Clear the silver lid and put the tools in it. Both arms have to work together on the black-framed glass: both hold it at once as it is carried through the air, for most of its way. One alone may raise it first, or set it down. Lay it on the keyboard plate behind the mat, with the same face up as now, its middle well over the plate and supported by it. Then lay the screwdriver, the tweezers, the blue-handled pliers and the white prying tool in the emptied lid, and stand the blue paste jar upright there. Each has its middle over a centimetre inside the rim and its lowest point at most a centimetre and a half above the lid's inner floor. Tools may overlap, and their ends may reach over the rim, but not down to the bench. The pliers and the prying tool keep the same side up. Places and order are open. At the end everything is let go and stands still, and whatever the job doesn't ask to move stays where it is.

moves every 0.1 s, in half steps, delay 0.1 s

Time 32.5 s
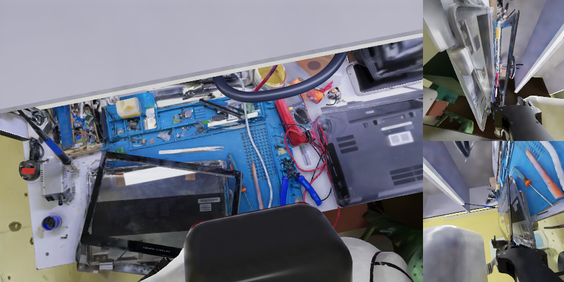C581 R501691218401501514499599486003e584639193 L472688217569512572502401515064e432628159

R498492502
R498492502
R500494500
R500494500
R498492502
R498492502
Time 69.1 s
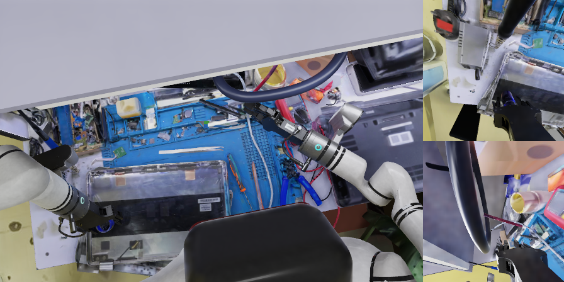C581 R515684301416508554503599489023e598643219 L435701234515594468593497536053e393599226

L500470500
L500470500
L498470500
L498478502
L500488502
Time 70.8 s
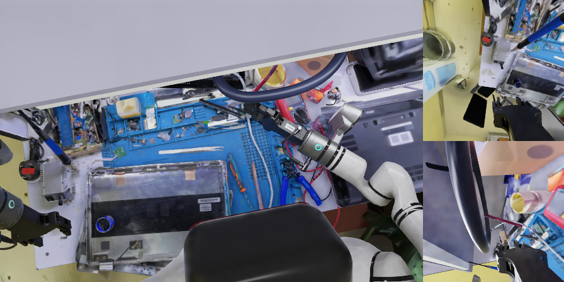C581 R515684301416508554503599489023e598643219 L418674231513593464593501537053e390580214

hold
R490502498489498502500
R478504496479496502500
R474504495475494502500
R474506495473494501500
R474506495471494501500
R474504495471494503500
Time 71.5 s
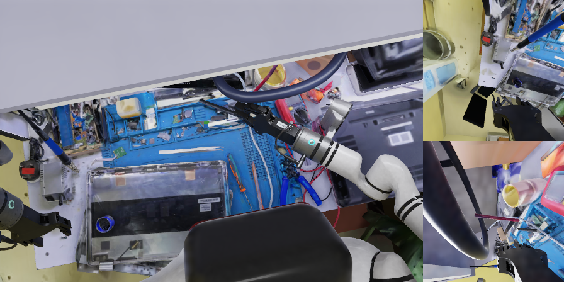C581 R509685299414517548501595468023e603640224 L418674231513592464593501537053e390580214

R476506496469496502500
R475506493467496500500
R477504494467496500500
R479504494465498500500
R481506492464500499500
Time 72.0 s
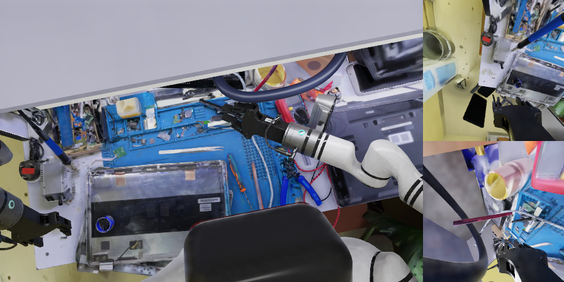C581 R503686297412528538499580440023e608635235 L418674231513592464593501537053e390580214

R483504491465502500500
R487504492464504497500
R490504490464504495500
R496504491467504494500
R498504489467506494500
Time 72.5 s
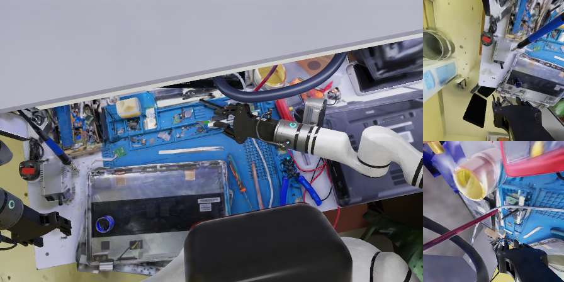C581 R499688294413541529497554416023e611627250 L418674231513592464593501537053e390580214

R500504488467508490500
R500504488468508488500
R502504488472508489500
R502504488476510487500
R501506486476510487500
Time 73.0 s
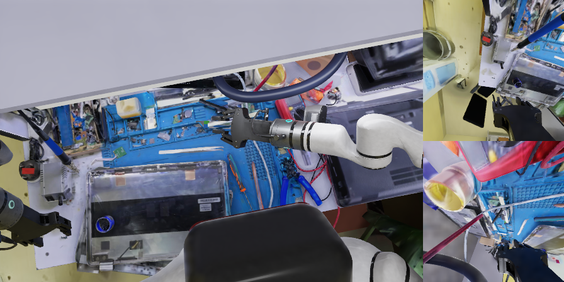C581 R498689290420555521493527404023e609617264 L418674231513592464593501537053e390580214

R500506488478508486500
R498508489483506485500
R494506489484504487500
R492508486486504487500
R490510488488502486500
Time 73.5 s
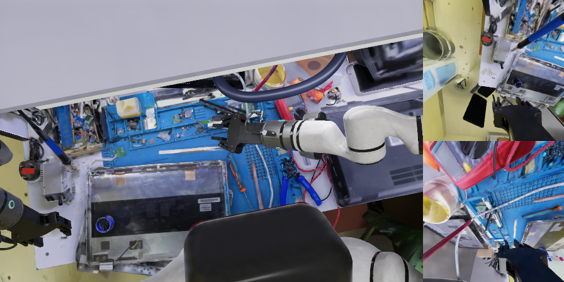C581 R498691287428568515489510401023e602609275 L418674231513592464593501537053e390580214

R483512485491500484500
R478512486493500484500
R472514485492498486500
R468516486494496487500
R464516487499494486500e439512521
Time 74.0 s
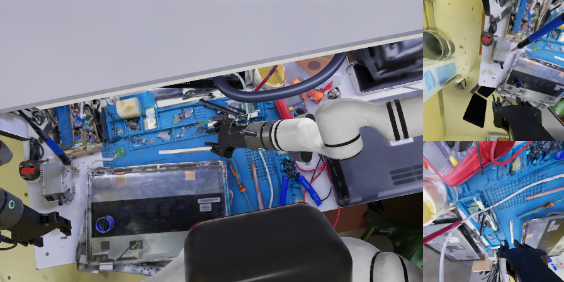C581 R493695284439578510489504401023e590605284 L418674231513592464593501537053e390580214

R460518485499492486500e438520515
R461518483496494487500
R464514487498494489500
R471510491499494492500
R485508493e485522495
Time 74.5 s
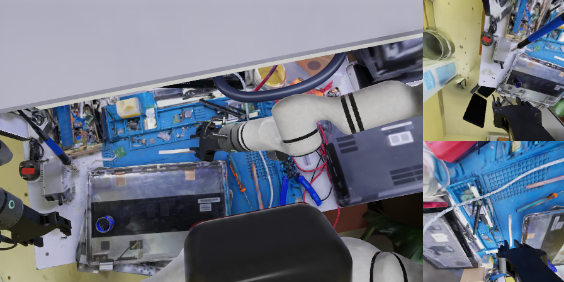C581 R485699282447585506494503400023e575606288 L418674231513592464593501537053e390580214

R487506494501498496500e493528493
R489510492499500496500
R485506493
R484506497500496498500
R486506497501496496500
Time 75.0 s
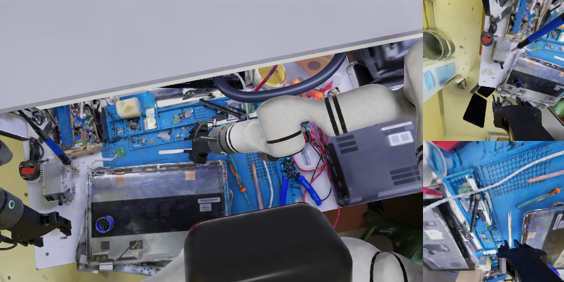C581 R481701281450586505497504400023e570609288 L418674231513592464593501537053e390580214

R485506495499496496500e483516495
R491504494e493520493
R497504493
hold
hold
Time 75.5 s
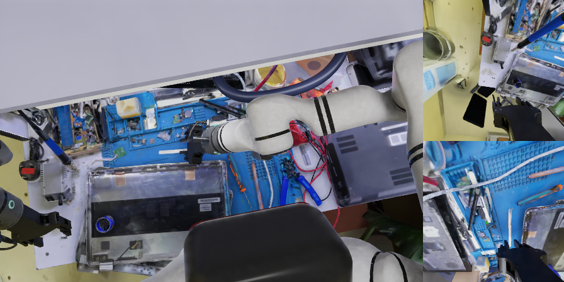C581 R479702280452588504499504400023e567611287 L418674231513592464593501537053e390580214

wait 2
R508514499500498500500
R518528499498496502500
R516530499
R510522502498498500500
R502514498e510524490
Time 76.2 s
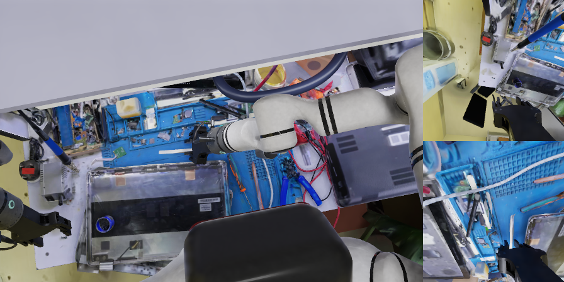C581 R482706280451587502501503400023e569613286 L418674231513592464593501537053e390580214

R500512498e510528488
R503512494
R500508498
R499506496500500500477
R501508492500500500477
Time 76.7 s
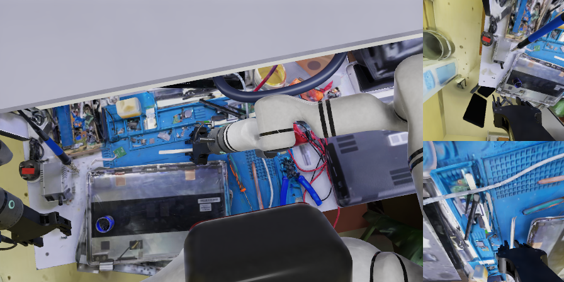C581 R481709280451587502502503400019e571617285 L418674231513592464593501537053e390580214

R503506492500500500487
R503504494498500500491e505510495
R503504494498500500491
R505506497498502498491
R505488497
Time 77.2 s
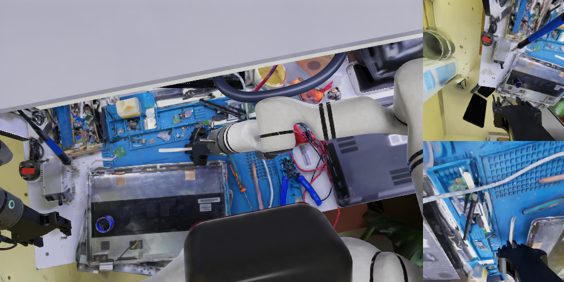C581 R481709279450587502502503400010e571618284 L418674231513592464593501537053e390580214

R505470497502502498491
R500454502506502501491
R501454504506502501491
R501472504
R501492504
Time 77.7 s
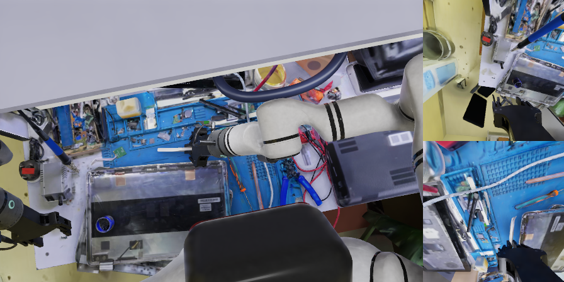C581 R482701279451587504500505400010e572616285 L418674231513592464593501537053e390580214

hold
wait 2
R482496478500494500491
R464492455500488500491
R450490438498484502491
R469494460498490502491
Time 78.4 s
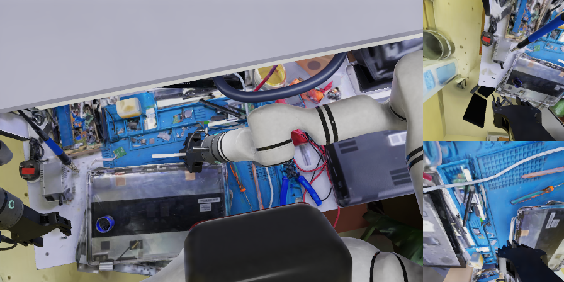C581 R477700273451587502505505400010e568616285 L418674231513592464593501537053e390580214

R470496462498490500491
R462496452498488498491
R458494443498488502491
R460500444498488500491e454516485
R458504443498488500491
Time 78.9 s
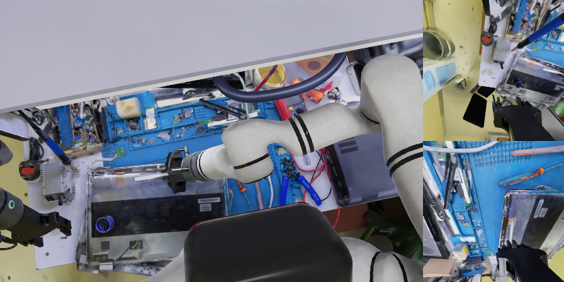C581 R468698262451587496514504401010e557617284 L418674231513592464593501537053e390580214

R463500448498490500491
R470506456500490500491
R469512458500490500491
R477516461498492500491
R483516470
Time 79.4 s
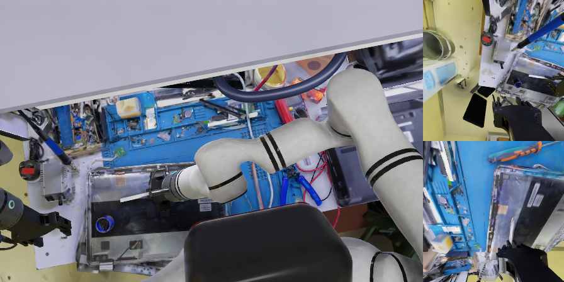C581 R460700252452587492523503403010e547620281 L418674231513592464593501537053e390580214

R491514484e480490498
R494512491e485486503
R498508498
R500508498
R498504498500498500514
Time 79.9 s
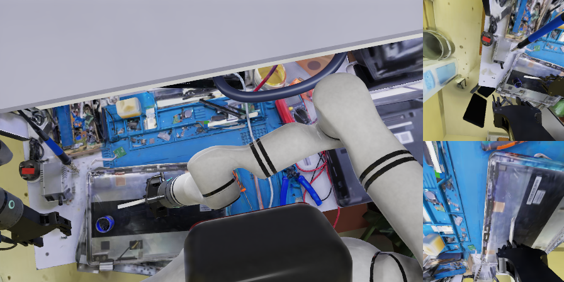C581 R458703249452587491524503403010e543619280 L418674231513592464593501537053e390580214

R498502498500498500509
R498500498500498500506
hold
hold
hold
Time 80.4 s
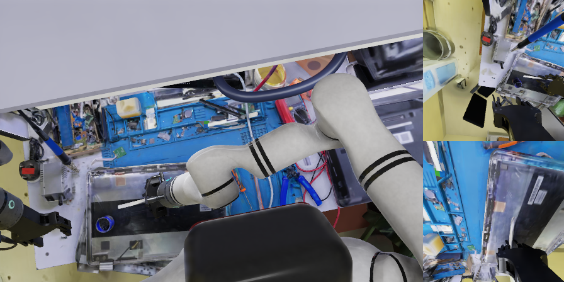C581 R458704249452587491525503403018e543619280 L418674231513592464593501537053e390580214

R501468496
R500436498
R499454504
R503488507
R504502501
hold
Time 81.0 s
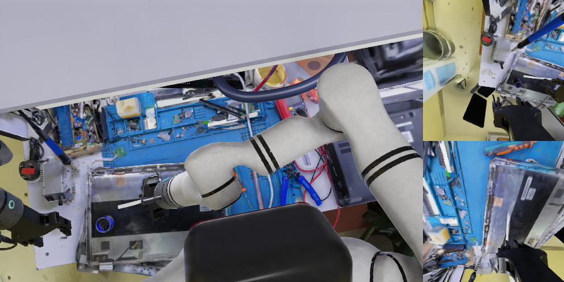C581 R458696248452587490525503403018e543615282 L418674231513592464593501537053e390580214

hold
R518508526498510498513
R533514551499520496513
R534514559501522494509
R537508556501522496500
R542504557500522498500
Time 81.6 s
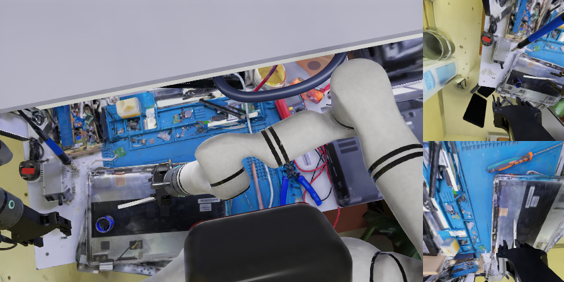C581 R463698257453588495513501401030e548615283 L418674231513592464593501537053e390580214

R547506564501524496500
R529504542500516498500
R529502540502516498500
R538500550500520500500
R547500564500524498500
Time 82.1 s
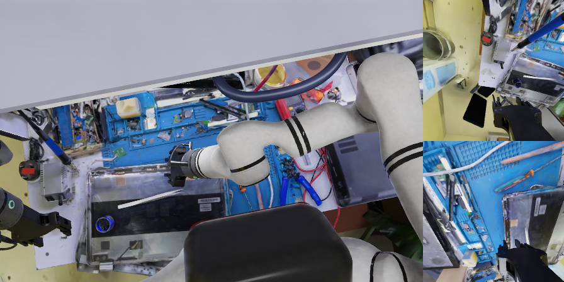C581 R472698269455589504495502400030e557616285 L418674231513592464593501537053e390580214

R529498542500516500500
R527502542502514500500
R533504553500520500500
R540506560500524500500
R525504541500516500500e527510495
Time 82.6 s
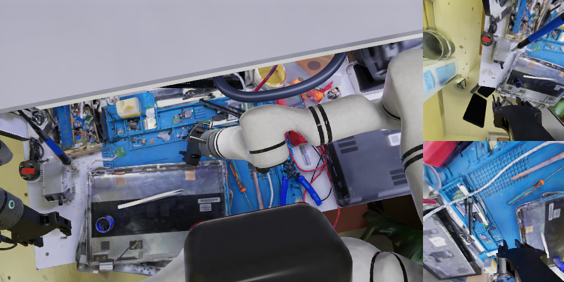C581 R481699282457589511478502402030e566615286 L418674231513592464593501537053e390580214

R520506532500512500500
R519508530500514500500
R521508530500512500500
R515504527500510500500
R512504523500508500500
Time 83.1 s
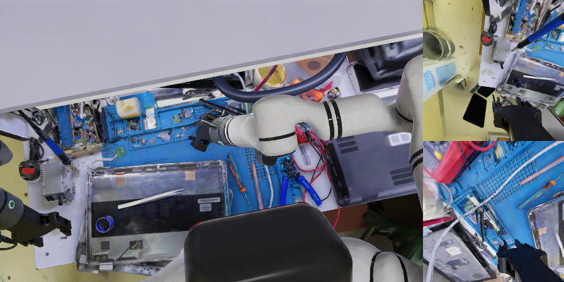C581 R486701290458589516467502406030e571617284 L418674231513592464593501537053e390580214

R509502516500506500500
R510502514500506500500
R507502516500506500500
R507504516500506500500
R508502514
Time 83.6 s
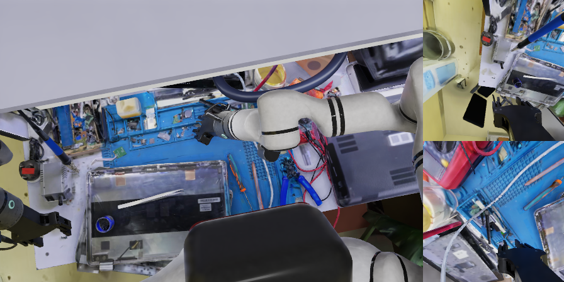C581 R488702294460590518463502407030e573617284 L418674231513592464593501537053e390580214

R504500509
R501500506
hold
hold
hold
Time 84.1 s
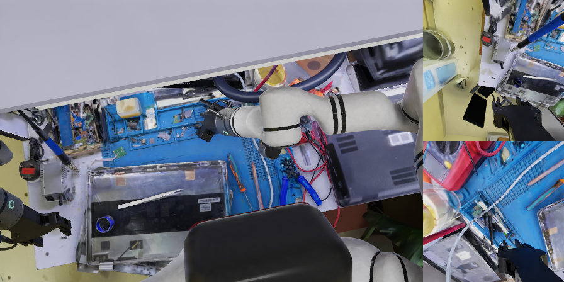C581 R489702295460590519461502408030e573617284 L418674231513592464593501537053e390580214

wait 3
R502514502499504496500
R501526504498506491500
R500528498497504493500
R501522496497502495500
R500518498
R498512498
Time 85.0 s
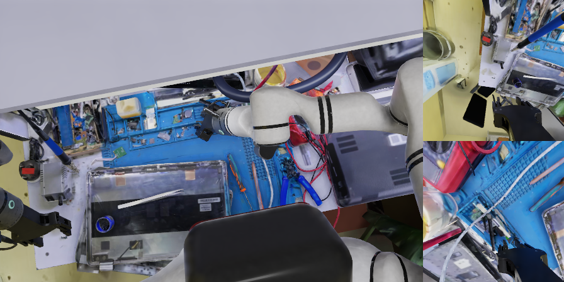C581 R489707296464592519458502409030e570619284 L418674231513592464593501537053e390580214

R500510498
R502508498
R502508498500500500470
R500506498500500500470
R502504498500500500481
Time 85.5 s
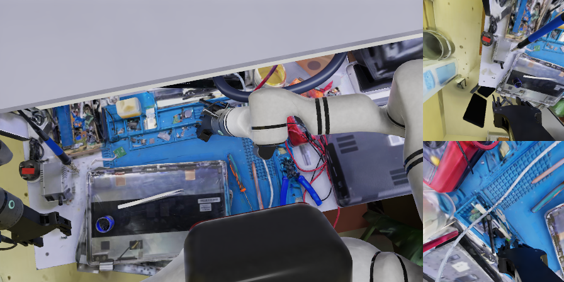C581 R489709296464591518458502409019e569620283 L418674231513592464593501537053e390580214

R504506499500500498483
R499504484500500498483
R494502468498500498483
R491500460
R490500464
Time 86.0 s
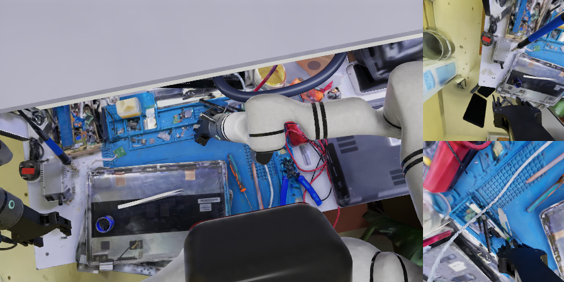C581 R487708293464591518458502409014e568620283 L418674231513592464593501537053e390580214

R495490475500498500490
R496478487
R500462500
R500500500
R500500500
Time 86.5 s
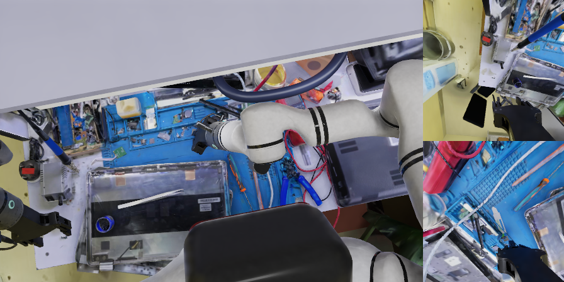C581 R486704288464591518459501409000e567620283 L418674231513592464593501537053e390580214

R503496494
R498492500
hold
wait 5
R522494504498490498533
R539486507499480496533
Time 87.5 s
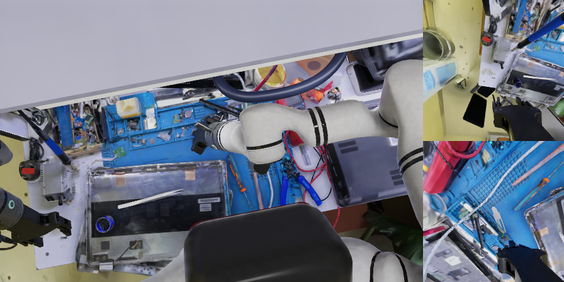C581 R486704288464592517460501408003e567619284 L418674231513592464593501537053e390580214

R555490510499482494526
R556496504497486493508
R544500502497490495500
R532506502498490498500
R527514497498488498500
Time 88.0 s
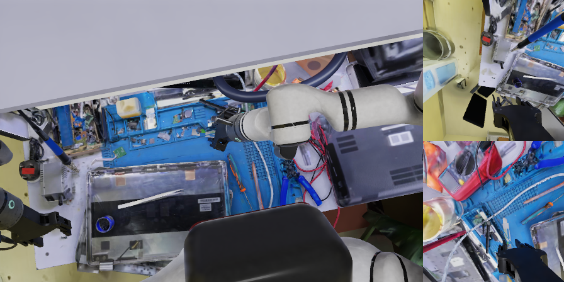C581 R498702288466594510475502403032e576613286 L418674231513592464593501537053e390580214

R523514498498492498500
R510514502
R502516500
R498516498e504520491
R498512498e504518491
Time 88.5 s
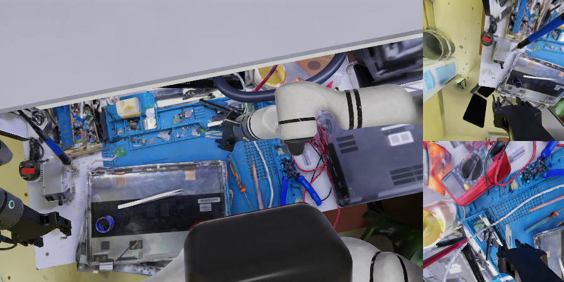C581 R501706288467594508480501402032e579613285 L418674231513592464593501537053e390580214

R500512500
R500512500
R498510498
R498508498
R498506500
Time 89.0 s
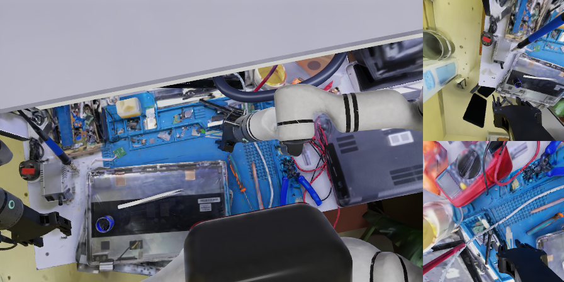C581 R501708288467594508480501402032e579616284 L418674231513592464593501537053e390580214

hold
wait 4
R500504500
R500504500500500500494
R502504500500500500494
R502504500500500500487
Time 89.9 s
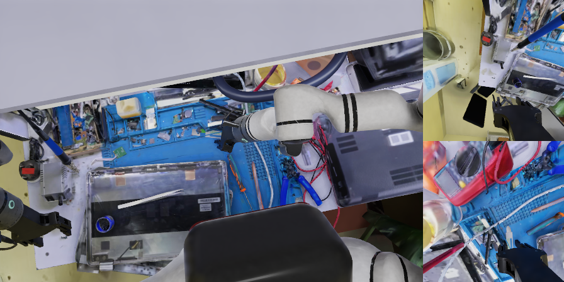C581 R501709288467594508480501402029e579616284 L418674231513592464593501537053e390580214

R504504501500500500487
R504504501500500500487
R502502500500500500489
R500502502500500500490
R500502502500500500494
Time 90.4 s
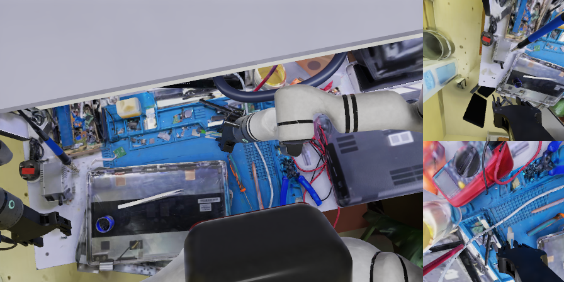C581 R501709288466594508480501402017e579616283 L418674231513592464593501537053e390580214

R502502500500500500494
R502502500500500500494
R502502500500500500504
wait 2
R502484500504502499500
R502466500509504498500
R497454504513502498500
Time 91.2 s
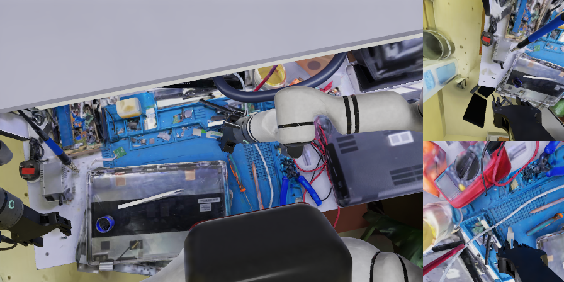C581 R501707288467594510478503402017e579616284 L418674231513592464593501537053e390580214

R499454506513502498500
R499472504508502499500
R499490504
hold
hold
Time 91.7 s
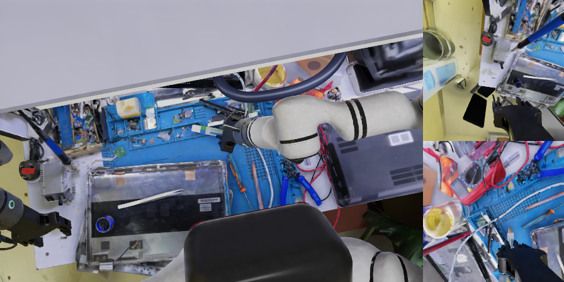C581 R501700288468593517477509403017e577613285 L418674231513592464593501537053e390580214

hold
R477498482498490500500
R454498461498482502500
R440498448496480501500
R463502467496488501500
R465498467498488502500
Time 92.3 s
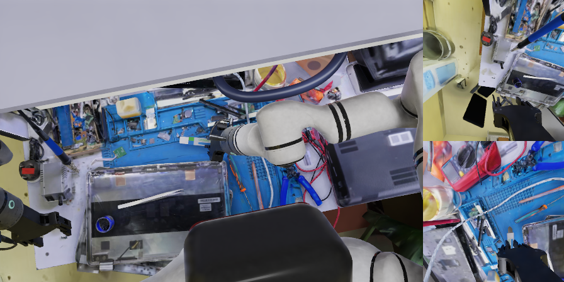C581 R494700282466593512487507401017e571614286 L418674231513592464593501537053e390580214

R455498459496484499500
R443496447494478499500
R443496447496480501500
R443498445496480501500e447512490
R452498452496484501500
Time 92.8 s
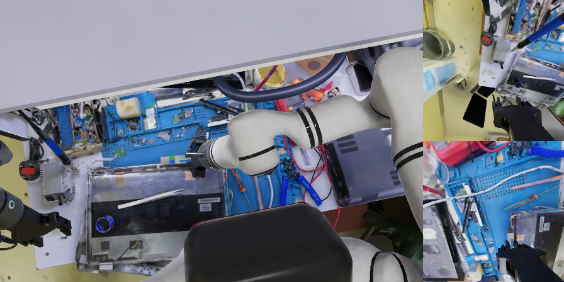C581 R482700271465594504502505400017e560614286 L418674231513592464593501537053e390580214

R461502458496488499500
R464506463496486499500
R471510468496488499500
R478512478498494500500
R486512485
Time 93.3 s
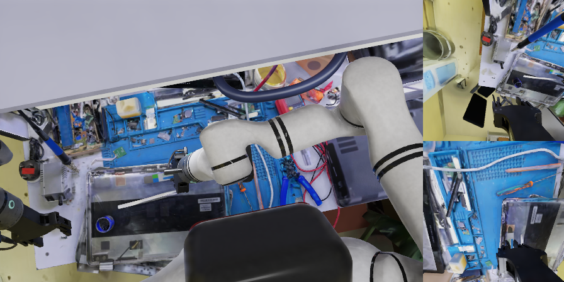C581 R473701263466594497513502401017e550616283 L418674231513592464593501537053e390580214

R494510491
R497508495
R498508498
R498506498498498502514
R498504498500498502509e499492504
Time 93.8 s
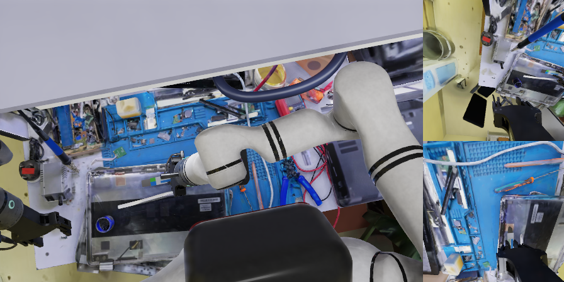C581 R472703261466594497514502401018e548617282 L418674231513592464593501537053e390580214

R500502500500500500505e497490504
hold
hold
hold
R500466500
R500434500
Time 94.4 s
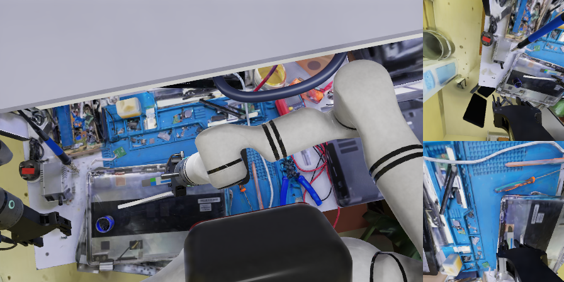C581 R472702261466594496515501401026e548616283 L418674231513592464593501537053e390580214

R499456504
R501490504
hold
hold
R509502498502486498504
R515500497507470497500
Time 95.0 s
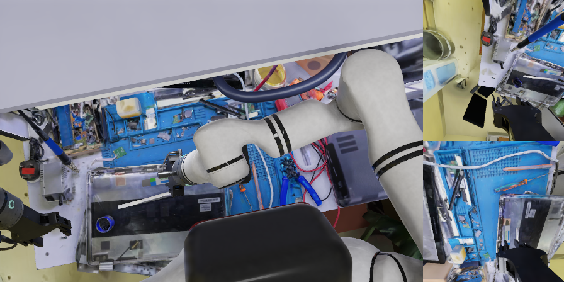C581 R472695261466594496517502401026e548612285 L418674231513592464593501537053e390580214

R518502499509466498500
R519506497508466499500
R521508496506466499500
R523506496507466497500
R525506498507466497500
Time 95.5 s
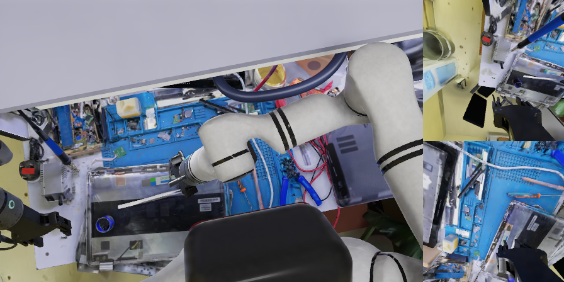C581 R477696260469595492548508413029e550609286 L418674231513592464593501537053e390580214

R525506498507464497500
R527508499507466497500
R528506501509466498500
R531506500509464498500
R531504500507464497500e512498502
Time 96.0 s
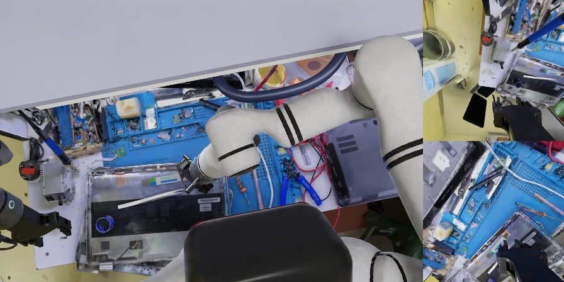C581 R484698260475596490574512434029e552606288 L418674231513592464593501537053e390580214

R533504500507466497500e512500502
R536506501507466495500
R540506501507464495500
R538504501509466496500
R540504501509466496500
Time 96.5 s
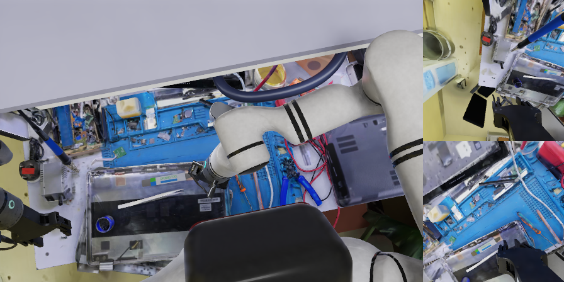C581 R493699260482598489592513464029e554604289 L418674231513592464593501537053e390580214

R540504501509464496500
R542502504507466495500
R542502504507464497500
R542502502509464498500e520502502
R539504499509468498500e518508501
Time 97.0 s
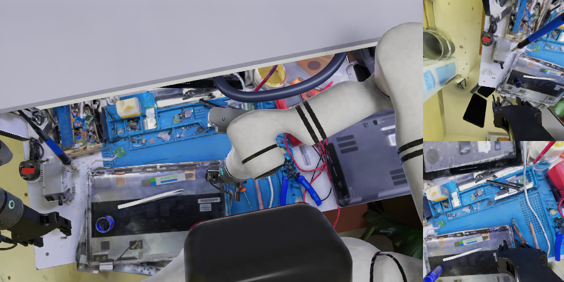C581 R503700260488599491599512498029e557601290 L418674231513592464593501537053e390580214

R525502498505480497500
R520502500502482498500
R523504498504478499500
R521504498504480499500
R513502498502486498500e513516498
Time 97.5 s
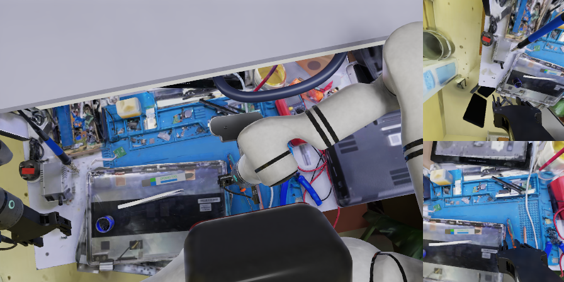C581 R510701259492599494598510520029e559601290 L418674231513592464593501537053e390580214

R511502498502488500500e513520496
R514504492502486500500
R516504493502482498500
R515504497502482498500
R509502498502488500500e509514498
